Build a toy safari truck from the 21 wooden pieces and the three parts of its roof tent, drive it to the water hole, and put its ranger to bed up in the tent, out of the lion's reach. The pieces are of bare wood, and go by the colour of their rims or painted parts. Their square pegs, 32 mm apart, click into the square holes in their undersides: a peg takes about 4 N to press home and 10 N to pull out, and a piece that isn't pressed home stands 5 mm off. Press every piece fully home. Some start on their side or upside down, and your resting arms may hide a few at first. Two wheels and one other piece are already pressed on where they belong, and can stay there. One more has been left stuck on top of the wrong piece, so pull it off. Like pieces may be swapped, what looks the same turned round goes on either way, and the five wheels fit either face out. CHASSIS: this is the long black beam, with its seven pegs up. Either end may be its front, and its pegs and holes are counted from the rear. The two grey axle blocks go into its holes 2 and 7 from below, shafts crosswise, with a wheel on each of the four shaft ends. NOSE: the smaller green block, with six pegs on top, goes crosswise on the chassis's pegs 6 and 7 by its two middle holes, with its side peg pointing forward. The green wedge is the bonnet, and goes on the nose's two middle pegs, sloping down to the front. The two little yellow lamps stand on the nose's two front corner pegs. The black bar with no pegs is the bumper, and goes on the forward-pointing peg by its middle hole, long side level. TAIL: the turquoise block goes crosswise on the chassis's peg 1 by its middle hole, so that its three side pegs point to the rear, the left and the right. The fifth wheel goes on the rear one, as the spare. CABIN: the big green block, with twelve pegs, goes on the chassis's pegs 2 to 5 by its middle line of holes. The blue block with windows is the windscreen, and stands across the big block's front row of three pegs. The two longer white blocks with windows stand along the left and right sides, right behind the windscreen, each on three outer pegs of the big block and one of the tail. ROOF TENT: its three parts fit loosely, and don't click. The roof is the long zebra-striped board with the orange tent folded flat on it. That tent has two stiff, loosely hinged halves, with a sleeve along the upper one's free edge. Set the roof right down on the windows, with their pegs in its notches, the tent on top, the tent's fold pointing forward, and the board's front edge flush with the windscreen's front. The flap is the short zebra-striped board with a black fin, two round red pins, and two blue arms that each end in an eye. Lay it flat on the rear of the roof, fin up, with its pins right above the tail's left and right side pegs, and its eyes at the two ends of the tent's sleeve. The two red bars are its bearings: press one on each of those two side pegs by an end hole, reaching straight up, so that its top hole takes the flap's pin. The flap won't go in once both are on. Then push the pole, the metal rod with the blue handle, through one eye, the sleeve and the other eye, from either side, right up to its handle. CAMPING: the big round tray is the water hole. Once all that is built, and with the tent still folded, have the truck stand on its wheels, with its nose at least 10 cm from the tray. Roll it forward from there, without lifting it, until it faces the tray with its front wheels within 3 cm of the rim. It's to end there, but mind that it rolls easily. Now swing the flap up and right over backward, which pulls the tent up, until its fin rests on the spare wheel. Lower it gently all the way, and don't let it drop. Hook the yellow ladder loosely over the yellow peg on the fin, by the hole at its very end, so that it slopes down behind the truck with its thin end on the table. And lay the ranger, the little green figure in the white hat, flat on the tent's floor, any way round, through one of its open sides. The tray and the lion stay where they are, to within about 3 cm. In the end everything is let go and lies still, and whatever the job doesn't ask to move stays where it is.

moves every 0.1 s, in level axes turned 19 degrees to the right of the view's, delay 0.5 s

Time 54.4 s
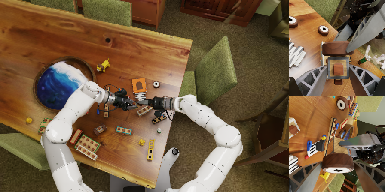C546 R536701493407535490471412463051e651630452 L534706489577560523555456430031e480622403

R501500503 L498503499
R501499503 L498503499
R501500501 L499502500
R500500500 L499500501
R500500500500500500514
R500500500500500500507
hold
L502498501
L502498500
L502499500
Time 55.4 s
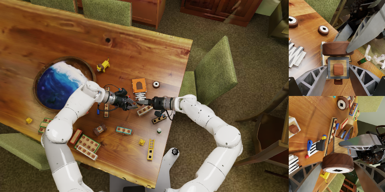C546 R536701493407536490470412463054e651630452 L534706489576560522556456430031e481622403

L502499500
R507497500
R515494501
R524493505492505496500
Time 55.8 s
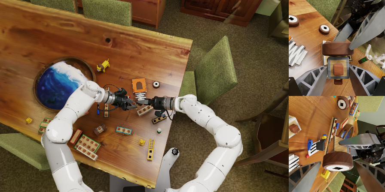C546 R536701493407536490470412463058e652630452 L534706489576561523556456430031e481622403

R527493507484510493500
R521498513475519490512
R514506518467526487512
R508510518466528489506
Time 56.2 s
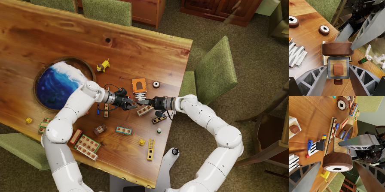C546 R539700494407535491470412462058e654629451 L534706489576560523556456430031e481622403

R506512523467531490500
R505516524468534492500
R502515525470535495500
R501518526472536498500
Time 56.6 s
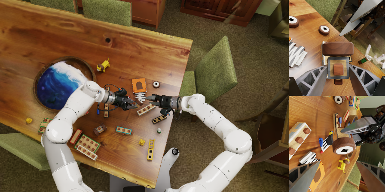C546 R548700500412547501453412505069e660624449 L534706489576560523556456430031e481622403

R499517529474537500500e484500508
R500520530476539502500e482504508
R501519533478540503500
R501521532480540507500
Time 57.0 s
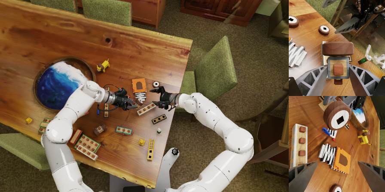C546 R550706514424562520469439572069e657621450 L534706489576560523556456430031e481622403

R499519535482542509500
R501521533484540510500
R499517533488537512500
R502514525492527509500
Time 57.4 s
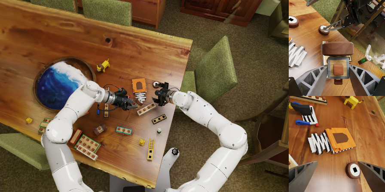C546 R551714527439569538522470593069e650625453 L534706489576560523556456430031e481622403

R502510517495517506500
R501504510498508503500
R500501503
hold
